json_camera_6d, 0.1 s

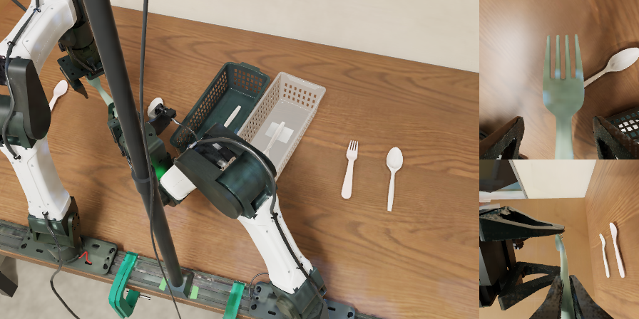R -270 -110 1030, -53 -70 47, 1 55 84, 7. L -312 -158 1049, 0 54 84, 82 -48 32, 57. Camera 977, 0 -54 -84
{"right": {"position": [-0.270, -0.110, 1.030], "rotation": [0.846, -0.450, 0.287, 0.008, 0.550, 0.835], "gripper": 0.007}, "left": {"position": [-0.312, -0.158, 1.049], "rotation": [-0.578, -0.688, 0.438, 0.816, -0.485, 0.315], "gripper": 0.057}}

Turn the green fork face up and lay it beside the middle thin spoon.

{"right": {"position": [-0.272, -0.111, 1.028], "rotation": [0.827, -0.546, 0.134, 0.158, 0.455, 0.877], "gripper": 0.000}, "left": {"position": [-0.312, -0.158, 1.049], "rotation": [-0.578, -0.689, 0.437, 0.816, -0.484, 0.315], "gripper": 0.058}}
